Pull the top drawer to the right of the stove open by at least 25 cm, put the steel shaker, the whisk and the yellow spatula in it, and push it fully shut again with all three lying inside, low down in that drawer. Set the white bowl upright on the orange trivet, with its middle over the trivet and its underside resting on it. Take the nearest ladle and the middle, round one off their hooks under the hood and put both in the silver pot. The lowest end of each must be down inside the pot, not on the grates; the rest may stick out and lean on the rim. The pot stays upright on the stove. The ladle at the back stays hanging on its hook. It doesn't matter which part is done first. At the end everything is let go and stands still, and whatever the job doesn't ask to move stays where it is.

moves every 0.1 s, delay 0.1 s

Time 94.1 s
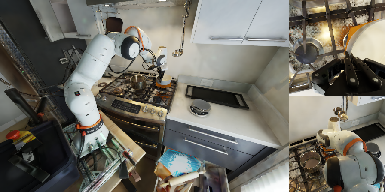C536 R539634494504599511552489584005e468526398

R507503514
R505500510
R504498507
R503497506
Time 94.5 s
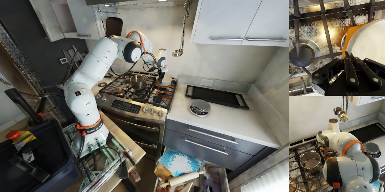C536 R540639497504599511552489584005e470530401

R503499505
R503502504
R503502504
R503502504
R503501504
R503501504
R503501504
R503501504
R503501504
R503501504
R503501504
R503501504500501498533
R503501504500501498533
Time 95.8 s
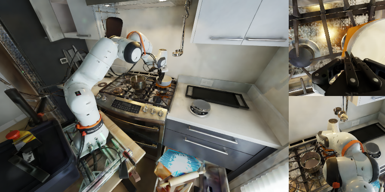C536 R540639497504599511552489584005e470531401

R503500504500501498532
R503496505500501497523
R502473503500501497515
R500451500500500496506
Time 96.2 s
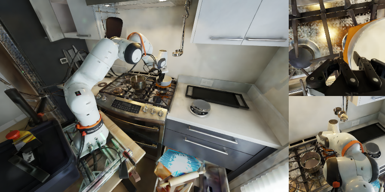C536 R540641497504599510553489584035e470531401

R500436488501494491500
R498426475501489487500
R495431461500484483500
R494440452501481480500
